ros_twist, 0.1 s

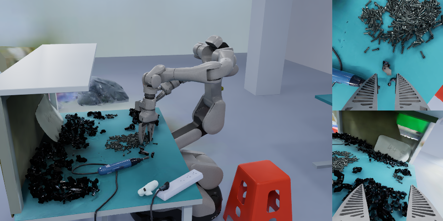R 352 -256 154, 91 1 -41, 14 -95 28, 119. L 556 292 94, 11 0 -99, -91 -39 -10, 49. Camera 987 1732 810, -34 -88 -34, -93 36 0

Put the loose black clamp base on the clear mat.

right_twist: {linear: {x: 0.000, y: 0.000, z: 0.000}, angular: {x: 0.00, y: 0.00, z: 0.00}}
right_gripper: {position: 0.119}
left_twist: {linear: {x: -0.005, y: 0.020, z: -0.020}, angular: {x: 0.04, y: 0.44, z: 0.04}}
left_gripper: {position: 0.050}
